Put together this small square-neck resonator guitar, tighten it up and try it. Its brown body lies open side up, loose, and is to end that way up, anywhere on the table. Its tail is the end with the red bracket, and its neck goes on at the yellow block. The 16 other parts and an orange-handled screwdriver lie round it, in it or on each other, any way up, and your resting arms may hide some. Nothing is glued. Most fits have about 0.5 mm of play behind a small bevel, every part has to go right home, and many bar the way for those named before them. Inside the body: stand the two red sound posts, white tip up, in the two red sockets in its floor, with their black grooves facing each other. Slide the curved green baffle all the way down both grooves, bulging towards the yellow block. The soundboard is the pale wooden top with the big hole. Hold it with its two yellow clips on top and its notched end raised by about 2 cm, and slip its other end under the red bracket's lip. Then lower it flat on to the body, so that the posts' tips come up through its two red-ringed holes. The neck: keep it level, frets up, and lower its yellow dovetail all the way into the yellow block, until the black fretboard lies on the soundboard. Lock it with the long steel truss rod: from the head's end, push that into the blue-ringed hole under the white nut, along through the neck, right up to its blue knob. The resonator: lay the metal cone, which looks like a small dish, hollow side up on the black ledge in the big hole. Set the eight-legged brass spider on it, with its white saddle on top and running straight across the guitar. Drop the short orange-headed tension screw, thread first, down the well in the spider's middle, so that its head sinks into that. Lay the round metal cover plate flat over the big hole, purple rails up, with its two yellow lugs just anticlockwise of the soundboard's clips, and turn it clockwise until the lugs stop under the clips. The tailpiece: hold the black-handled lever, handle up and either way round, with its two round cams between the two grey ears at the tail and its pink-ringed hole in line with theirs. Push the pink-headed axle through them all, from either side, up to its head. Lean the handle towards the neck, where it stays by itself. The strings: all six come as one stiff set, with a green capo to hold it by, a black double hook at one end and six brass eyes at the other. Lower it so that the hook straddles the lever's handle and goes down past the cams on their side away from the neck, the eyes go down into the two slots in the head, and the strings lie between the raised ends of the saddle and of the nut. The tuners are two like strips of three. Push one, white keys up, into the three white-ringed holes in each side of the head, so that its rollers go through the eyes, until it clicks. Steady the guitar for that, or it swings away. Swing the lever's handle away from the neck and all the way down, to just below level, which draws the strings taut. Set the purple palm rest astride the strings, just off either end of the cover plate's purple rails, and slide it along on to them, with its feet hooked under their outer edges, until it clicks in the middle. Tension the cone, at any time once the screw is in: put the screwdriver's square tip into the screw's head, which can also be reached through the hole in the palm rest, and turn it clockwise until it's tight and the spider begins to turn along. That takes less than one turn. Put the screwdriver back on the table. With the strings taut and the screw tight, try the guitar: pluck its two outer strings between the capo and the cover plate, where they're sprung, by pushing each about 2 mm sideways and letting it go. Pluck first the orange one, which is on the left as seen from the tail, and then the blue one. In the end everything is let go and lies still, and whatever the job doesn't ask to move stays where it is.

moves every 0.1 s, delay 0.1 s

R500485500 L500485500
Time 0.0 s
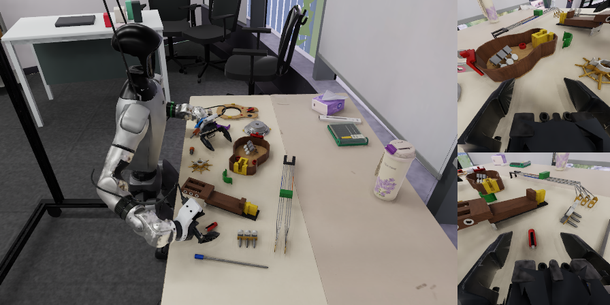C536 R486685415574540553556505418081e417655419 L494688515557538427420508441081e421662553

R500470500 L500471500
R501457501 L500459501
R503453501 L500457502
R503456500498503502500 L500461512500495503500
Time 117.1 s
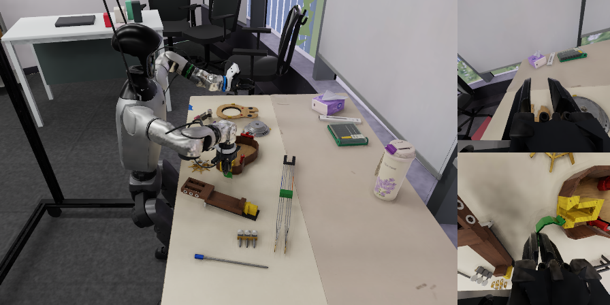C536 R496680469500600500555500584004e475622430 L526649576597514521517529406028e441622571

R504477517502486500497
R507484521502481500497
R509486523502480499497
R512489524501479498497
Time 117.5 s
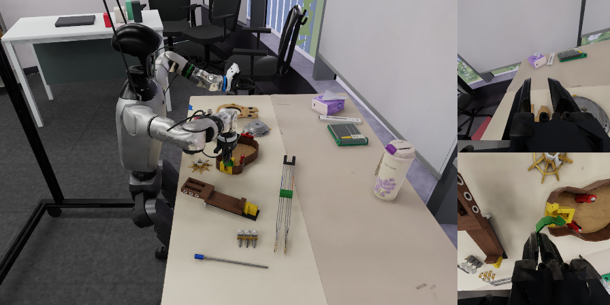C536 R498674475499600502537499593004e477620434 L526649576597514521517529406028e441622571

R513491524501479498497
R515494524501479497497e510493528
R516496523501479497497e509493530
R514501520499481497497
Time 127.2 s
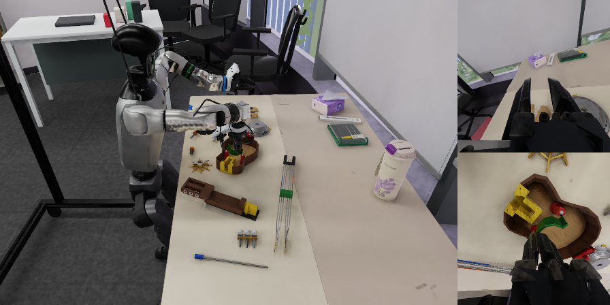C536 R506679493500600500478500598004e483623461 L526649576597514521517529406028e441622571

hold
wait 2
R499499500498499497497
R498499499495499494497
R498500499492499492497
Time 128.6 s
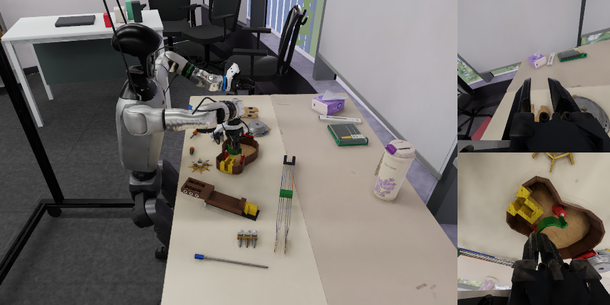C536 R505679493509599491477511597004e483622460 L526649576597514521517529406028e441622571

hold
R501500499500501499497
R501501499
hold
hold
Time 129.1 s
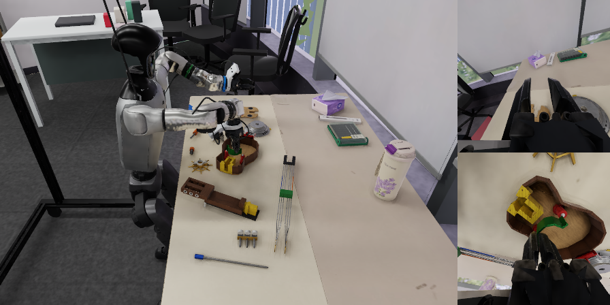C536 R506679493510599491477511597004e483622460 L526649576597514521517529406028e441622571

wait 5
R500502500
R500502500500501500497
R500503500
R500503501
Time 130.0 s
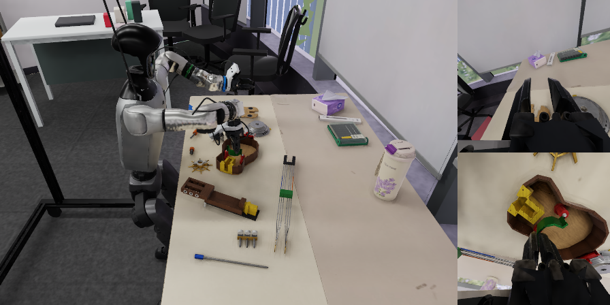C536 R506679493510599491478511597004e483622460 L526649576597514521517529406028e441622571

R500503501
R500503501
R500505501
R500500500
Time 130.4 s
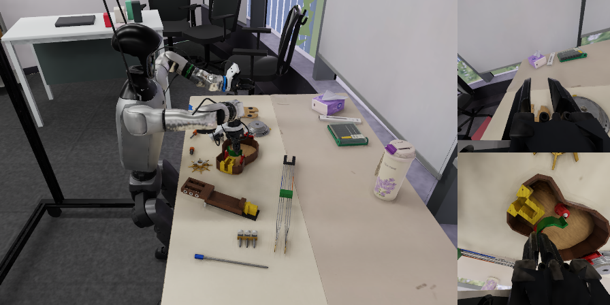C536 R506680493510599491478511597004e483622460 L526649576597514521517529406028e441622571

hold
R499500500
hold
hold
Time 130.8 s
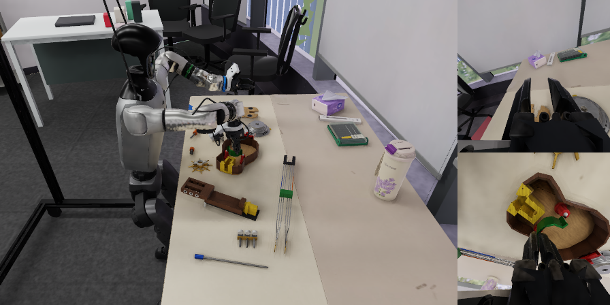C536 R506680493510599491478511597004e483622460 L526649576597514521517529406028e441622571

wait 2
R499498501
R499496500
R499496500
R500496500
R501497501
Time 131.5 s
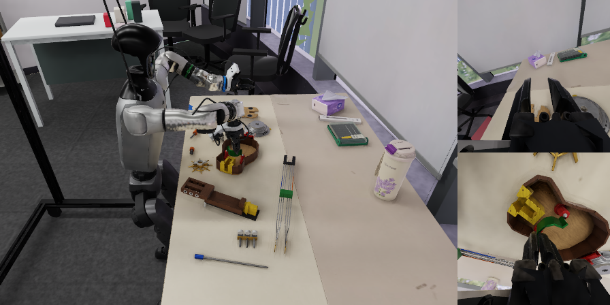C536 R506680493509599490478511597004e483622460 L526649576597514521517529406028e441622571

R501497501
R501497501
R501497501
R501498501
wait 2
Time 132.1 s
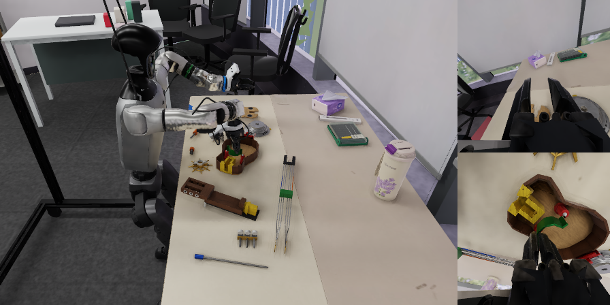C536 R506679493510599491479511597004e483622460 L526649576597514521517529406028e441622571

hold
hold
hold
R499499501
R498499501501501501497
R498500501
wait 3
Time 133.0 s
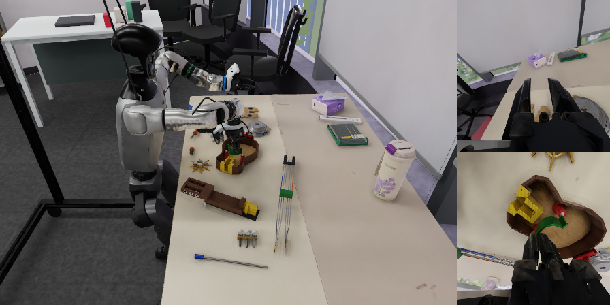C536 R506679493509599491479510597004e483622460 L526649576597514521517529406028e441622571

R500502499
R500503499
R500504499501499500497
R500504498
R500504498
R500505499
R500506499
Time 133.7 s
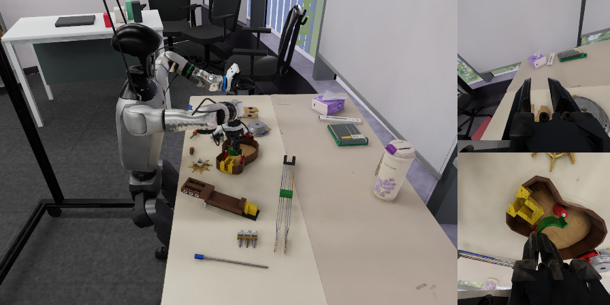C536 R506680493509599493478509597004e483622459 L526649576597514521517529406028e441622571

R500506499
R500508500
R499510500
R500500500500500500497
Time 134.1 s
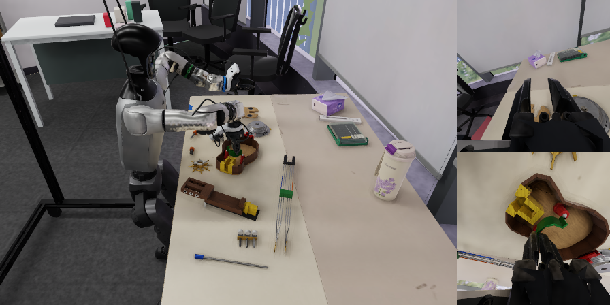C536 R506680493510599493478509597004e483623459 L526649576597514521517529406028e441622571

R500500500
hold
hold
hold
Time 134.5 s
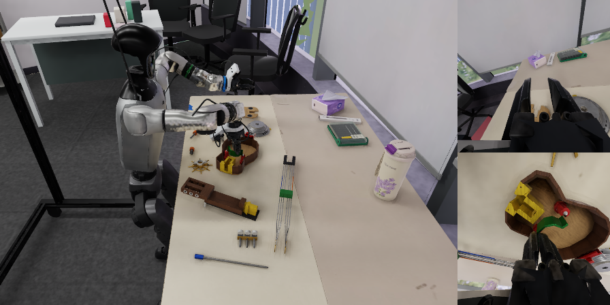C536 R507680493510599493479509597004e483623460 L526649576597514521517529406028e441622571

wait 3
R500502500
R500504500
R500505499
R500505500
R499505500
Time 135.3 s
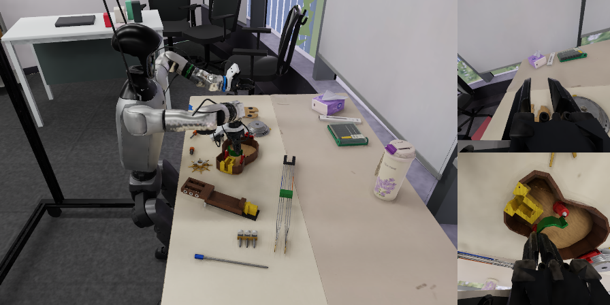C536 R507680493510599494479508597004e483623460 L526649576597514521517529406028e441622571

R499504499
R498503499
R498503499
R498503499
R499502499
R499502499
R499501499
R498501499
R498501499
hold
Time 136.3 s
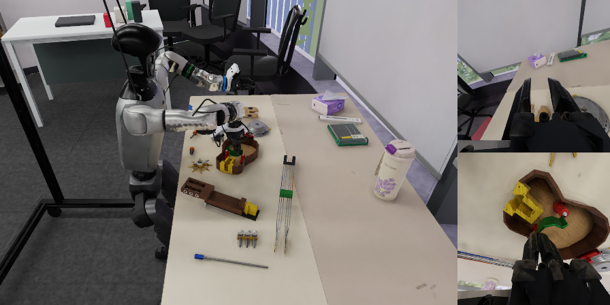C536 R506680493510599493479509597004e483623460 L526649576597514521517529406028e441622571

hold
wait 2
R499500500
hold
R500500500
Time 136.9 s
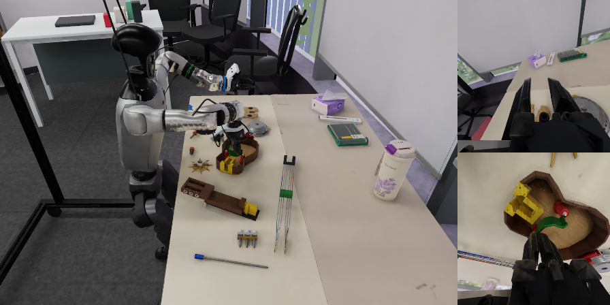C536 R506680493510599493479509597004e483623460 L526649576597514521517529406028e441622571

hold
R501500500
R501500500
R501501499
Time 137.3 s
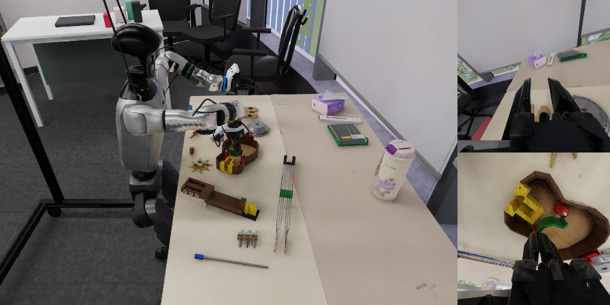C536 R506680493510599493479509597004e483623460 L526649576597514521517529406028e441622571

hold
R500502499
R500502498
R500502498
R500502498
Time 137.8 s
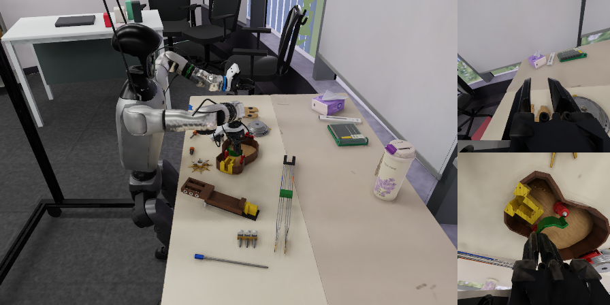C536 R506681493510599493479509597004e483623460 L526649576597514521517529406028e441622571

R500501499
R499501499
hold
R499501500
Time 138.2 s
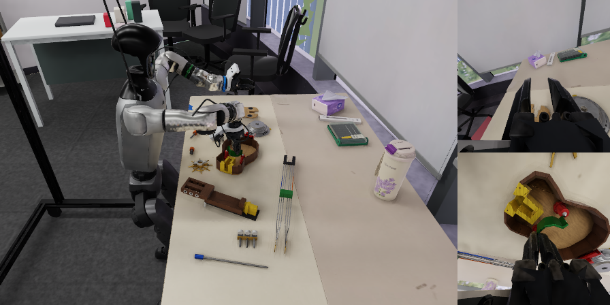C536 R506681493510599493479509597004e483623460 L526649576597514521517529406028e441622571

hold
R500501501
hold
R500500501
R500499502
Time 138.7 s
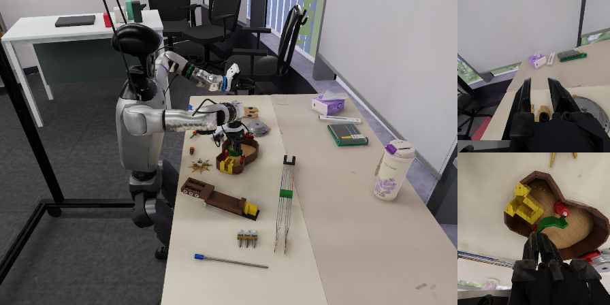C536 R506681493510599493479509597004e483623460 L526649576597514521517529406028e441622571

R500499502
R501498502
R501498502
R501498502
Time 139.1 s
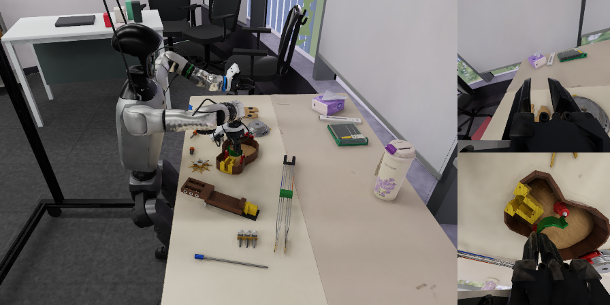C536 R506681493510599492479510597004e483623460 L526649576597514521517529406028e441622571

R502497501
R502497501
R502498500
R502498500
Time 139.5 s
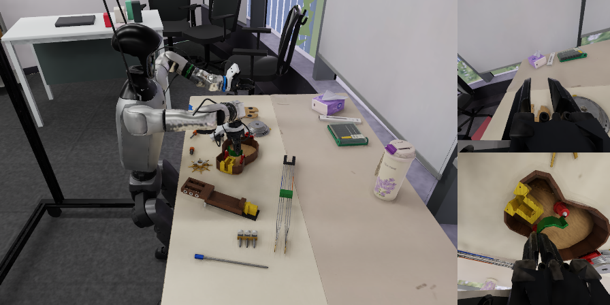C536 R506681493509599492478510597004e483623461 L526649576597514521517529406028e441622571

R502499500
R502499499
R502499498
R501499498
R501499498
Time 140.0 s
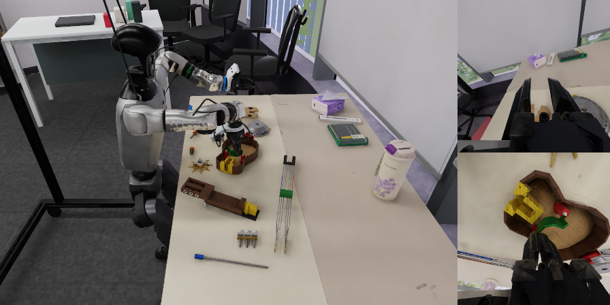C536 R506681493509599493478509597004e483623460 L526649576597514521517529406028e441622571

R501500498
hold
R500500499
hold
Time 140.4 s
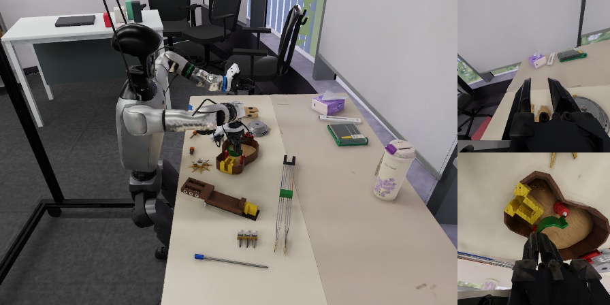C536 R506681493509599493479508597004e483623460 L526649576597514521517529406028e441622571

R499500499
R499500500
hold
R500500501
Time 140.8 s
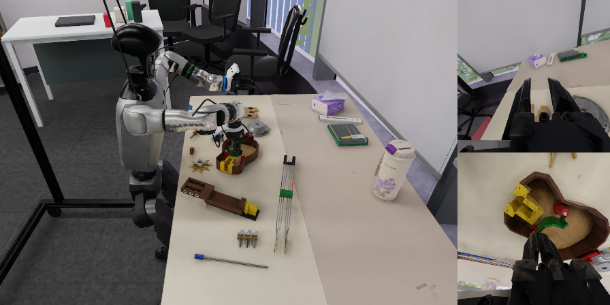C536 R506681493510599493479508597004e483623459 L526649576597514521517529406028e441622571

hold
R500500502
R499500503
R499499503
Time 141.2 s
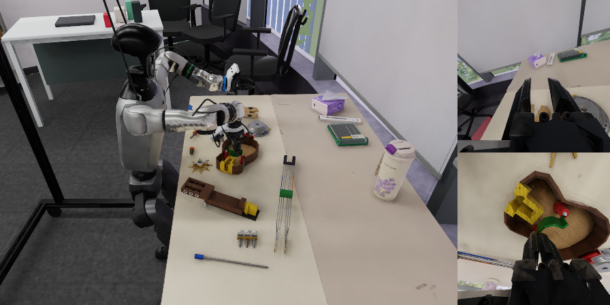C536 R506681493510599493479509597004e483623460 L526649576597514521517529406028e441622571

R500498502
R500498502
R500498503
R501498503
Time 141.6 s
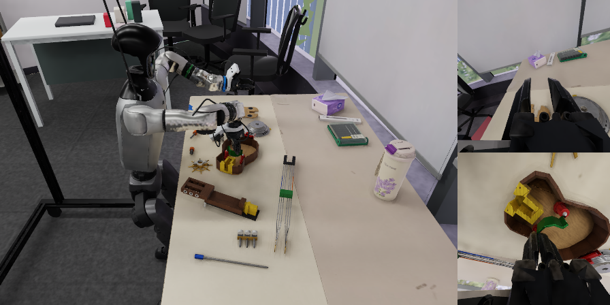C536 R506681493510599492479510597004e483623460 L526649576597514521517529406028e441622571

R501498503
R501498502
R502497502
R502497502
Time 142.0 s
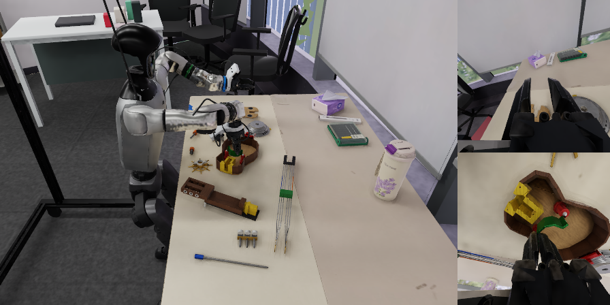C536 R506681493510599492478510597004e483623461 L526649576597514521517529406028e441622571

R502498501
R502498500
R502499500
R502499499
R502499498
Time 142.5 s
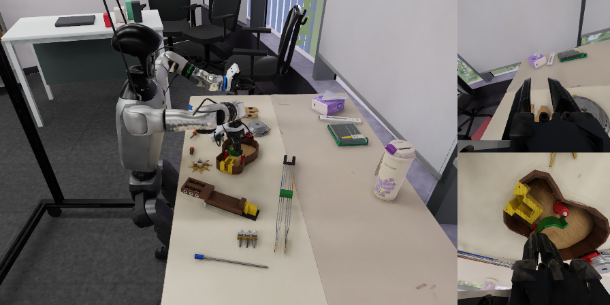C536 R506681494509599493478509597004e483623461 L526649576597514521517529406028e441622571

R502499498
R502499497
R501500497
R501500498
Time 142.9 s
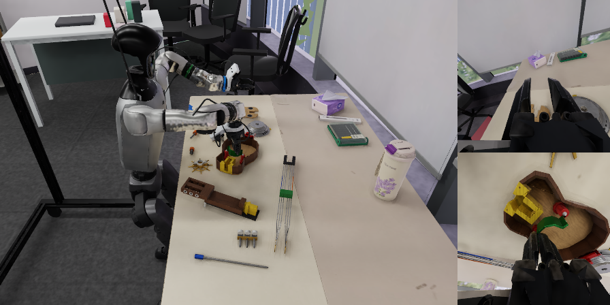C536 R506681493509599493479509597004e483623460 L526649576597514521517529406028e441622571

R501501498
R500501498
hold
R500501499
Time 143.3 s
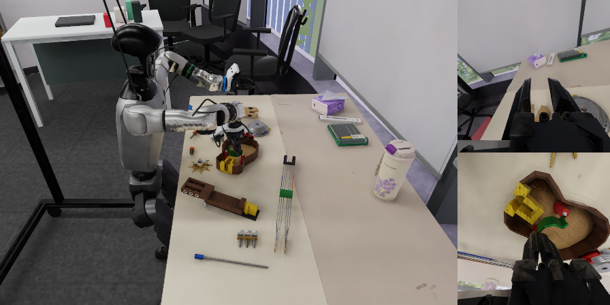C536 R506681493510599493479509597004e483623460 L526649576597514521517529406028e441622571

R499501499
R499501500
hold
R499500501
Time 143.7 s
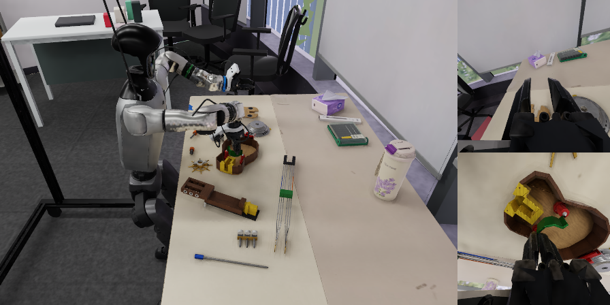C536 R506681493510599493479509597004e483623460 L526649576597514521517529406028e441622571

R499500502
R499500502
R500500503
R500499503
R501498502
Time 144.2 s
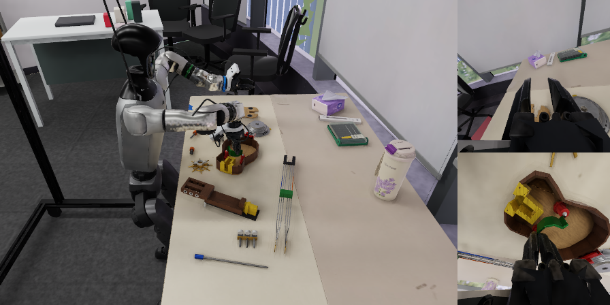C536 R506681493510599492479510597004e483623460 L526649576597514521517529406028e441622571

R500498502
R501497502
R501497502
R501497502
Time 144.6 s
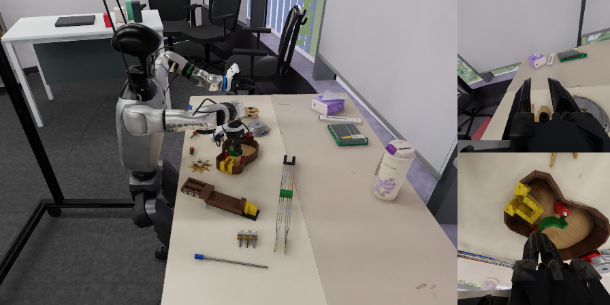C536 R506681493510599492479510597004e483623461 L526649576597514521517529406028e441622571

R502498502
R502498501
R502499501
R502500500
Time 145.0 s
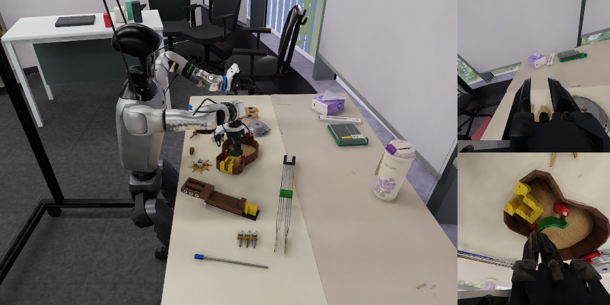C536 R507681493509599492478509597004e483623461 L526649576597514521517529406028e441622571

R502501499
R501503498
R501503497
R500503497
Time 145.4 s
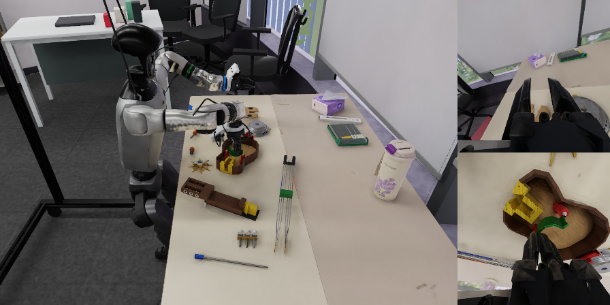C536 R507681494509599493478509597004e483623461 L526649576597514521517529406028e441622571

R500503497
R500502497
R499502497
R499502497
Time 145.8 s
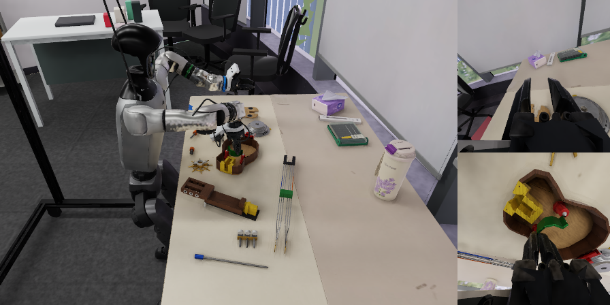C536 R507681493510599494479508597004e483623460 L526649576597514521517529406028e441622571

R498502498
R498502499
R498501499
R498501500
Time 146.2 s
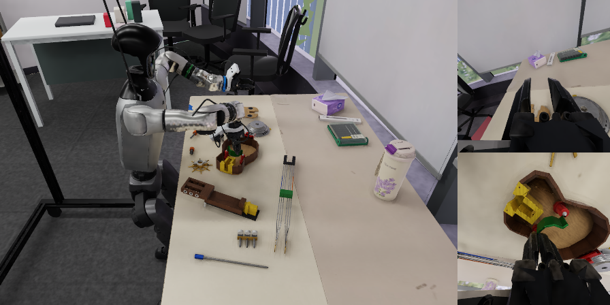C536 R506681493510599494479508597004e483623460 L526649576597514521517529406028e441622571

R498500500
R498500501
R498499501
R498499502
